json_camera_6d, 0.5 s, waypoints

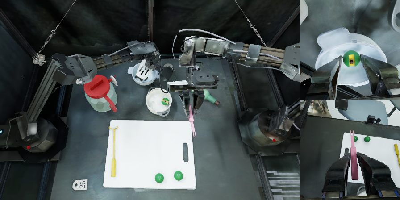R 132 44 612, 5 98 20, -99 8 -13, 13. L -30 -121 931, -16 36 92, -49 78 -39, 35. Camera 811, -1 -44 -90
{"right": {"position": [0.132, 0.044, 0.612], "rotation": [0.147, 0.188, -0.971, -0.988, 0.079, -0.134], "gripper": 0.013}, "left": {"position": [-0.030, -0.121, 0.931], "rotation": [0.855, 0.515, -0.056, -0.494, 0.778, -0.389], "gripper": 0.035}}

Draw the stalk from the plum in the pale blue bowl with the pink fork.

{"right": {"position": [0.144, -0.022, 0.638], "rotation": [0.130, 0.211, -0.969, -0.991, 0.040, -0.125], "gripper": 0.000}, "left": {"position": [-0.035, -0.138, 0.880], "rotation": [0.831, 0.550, -0.080, -0.536, 0.755, -0.378], "gripper": 0.031}}
